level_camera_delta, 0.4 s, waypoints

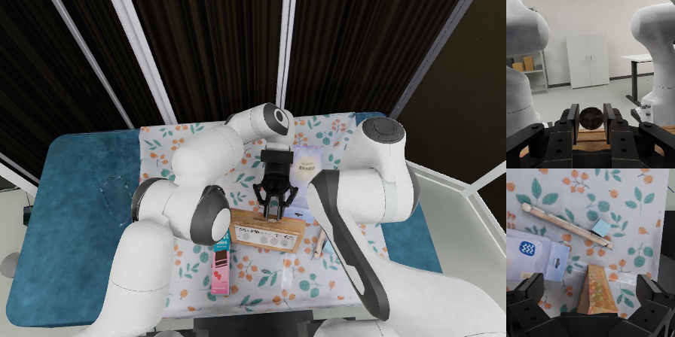R 216 772 293, 1 100 -4, 6 -4 -100, 85. L 45 835 295, -12 1 -99, -99 7 12, 23. Camera 1080, -1 89 46, 100 1 0

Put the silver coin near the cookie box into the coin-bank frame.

L495504507500505508478
